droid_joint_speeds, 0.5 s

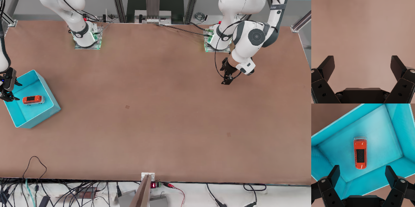R joints -5 13 -22 -120 10 132 -131, 517 -772 167, 1 3 -100, 99 15 2, 87. L joints -4 -15 -8 -154 -4 138 -99, 388 438 171, -1 0 -100, 100 -1 -1, 87. Camera 860 28 1031, -32 0 -95, -2 100 1

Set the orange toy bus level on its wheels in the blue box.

[0.03, -0.14, 0.02, 0.02, -0.08, -0.13, 0.10, 0.00, 0.00, 0.00, 0.00, 0.00, 0.00, 0.00, 0.00, 0.00]
